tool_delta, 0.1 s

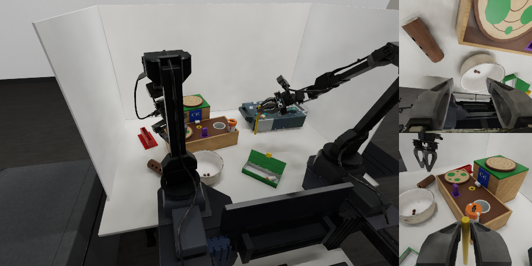R 270 430 767, -89 44 14, 15 -2 99, 11. L -95 506 645, 28 95 -16, 82 -15 55, 59. Camera 664, 0 59 81, 100 0 0

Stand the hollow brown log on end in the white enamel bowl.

R500498502501500501489 L522468513498491487501
